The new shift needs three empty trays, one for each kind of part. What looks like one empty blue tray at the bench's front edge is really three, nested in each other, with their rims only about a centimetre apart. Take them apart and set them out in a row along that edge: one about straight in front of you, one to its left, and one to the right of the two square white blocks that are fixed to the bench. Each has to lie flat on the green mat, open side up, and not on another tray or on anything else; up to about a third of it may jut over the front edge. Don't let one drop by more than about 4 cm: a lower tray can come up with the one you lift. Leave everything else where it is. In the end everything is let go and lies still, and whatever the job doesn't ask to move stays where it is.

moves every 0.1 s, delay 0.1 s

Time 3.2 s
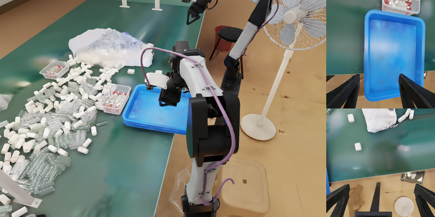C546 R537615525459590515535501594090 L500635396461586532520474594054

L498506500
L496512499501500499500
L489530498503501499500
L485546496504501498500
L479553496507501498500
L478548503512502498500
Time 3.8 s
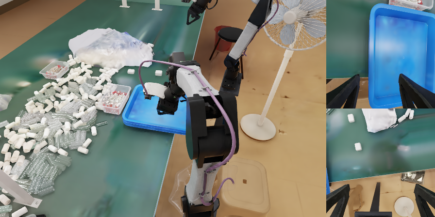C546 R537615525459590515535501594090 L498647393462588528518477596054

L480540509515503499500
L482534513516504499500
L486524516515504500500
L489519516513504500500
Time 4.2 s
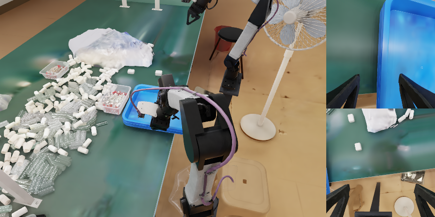C546 R537615525459590515535501594090 L491664391463587533517472594054

L492519516509504500500
L494523512506504500500
L496522509504503499500
L497519506503503499500
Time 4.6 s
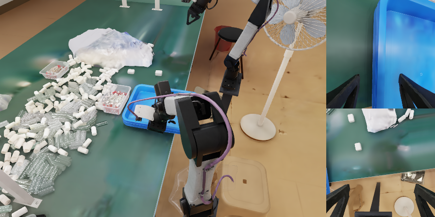C546 R537615525459590515535501594090 L489670395463584539518465592054

L498511504503502499500
L498507502502502499500
L499505499
L500506498
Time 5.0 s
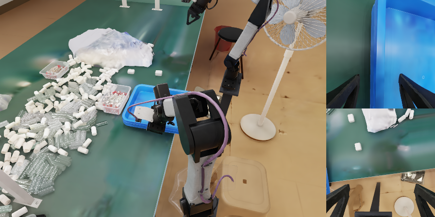C546 R537615525459590515535501594090 L488672396463583541519464591054

L500506498
L500506498
L500505498
L501504498
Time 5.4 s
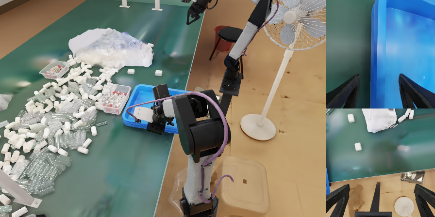C546 R537615525459590515535501594090 L488673396464584541519463591054

L501502500
hold
hold
hold
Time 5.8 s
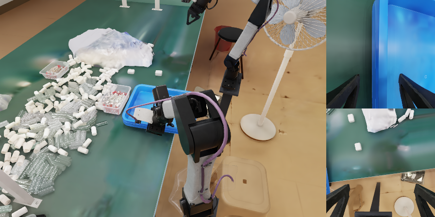C546 R537615525459590515535501594090 L488674396465584542520463591054

hold
L500499502500500500473
L501497504500500500473
L501497504500500500475
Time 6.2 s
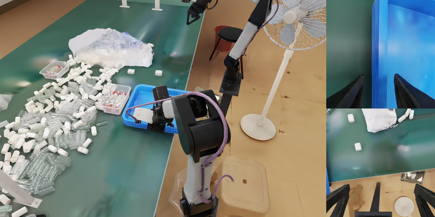C546 R537615525459590515535501594090 L488674396465584542520463591034

L500495504501500501488
L500494504501500501478
L500495502500499501484
L499496498498499501492
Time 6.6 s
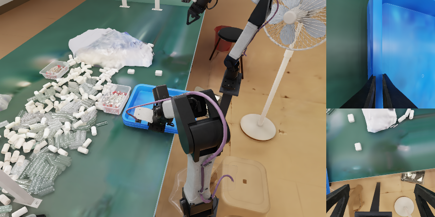C546 R537615525459590515535501594090 L489674397466583544521461590009

L499496498498498501493
L499496498498498501493
L498492498
L497488498500498500493
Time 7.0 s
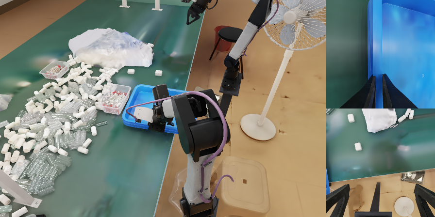C546 R537615525459590515535501594090 L489674397466584542520463590009

L497479498
L498470499502499499493
L498468500503500499493
L498467503505500499493
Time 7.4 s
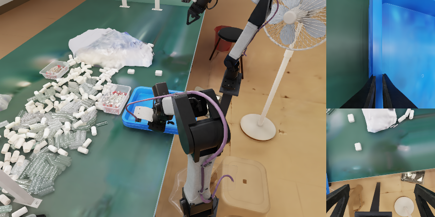C546 R537615525459590515535501594090 L489672395467586538519467592009

L497470507508500500493
L497473511509500500493
L497474513510501500493
L497477513510501500493
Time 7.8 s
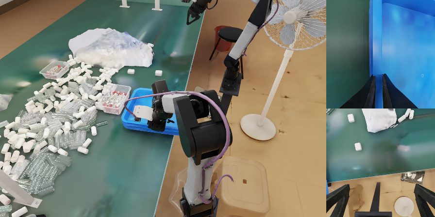C546 R537615525459590515535501594090 L489670393467588535518469593009

L498478513510501500493
L498478513510500500493
L498480513509501500493
L499486512507501500493
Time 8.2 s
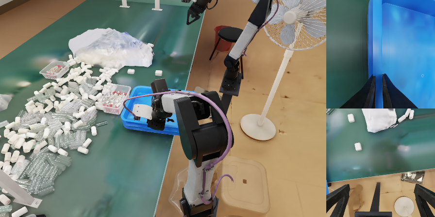C546 R537615525459590515535501594090 L488667394467587538518466592009

L500493509505501500493
L500498505
L500500503
hold
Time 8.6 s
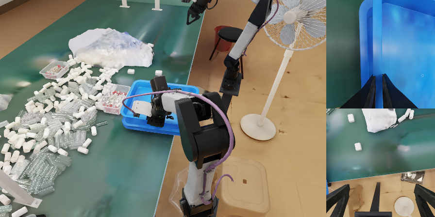C546 R537615525459590515535501594090 L488664396468585542518462591009

hold
hold
L500502499
L500502498
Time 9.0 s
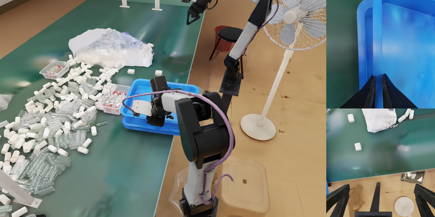C546 R537615525459590515535501594090 L488664397468584543519461590009

L500502498
L500502498
L500502498
L500502498
L500502498
L500502498
L500502499
L500502499
L500502498
R498502494 L498501492
R496504489499499500500 L496501486
R491508474497498501495 L489498469
R486509462496498502495 L484494458501502500493
R480512447495498503491 L478492443501503500493
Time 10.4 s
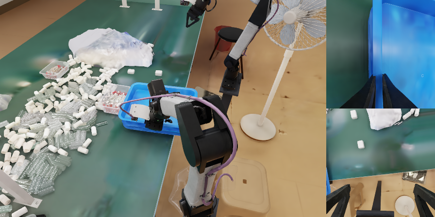C546 R535618520460591511532502595087 L486665390467585541517462591009

R477514439494499504493 L477493436501505500493
R474516436493500504490 L477497432500507500493
R473516437492502504493 L480502430499508499493
R470515438492503505491 L483506430498509498493
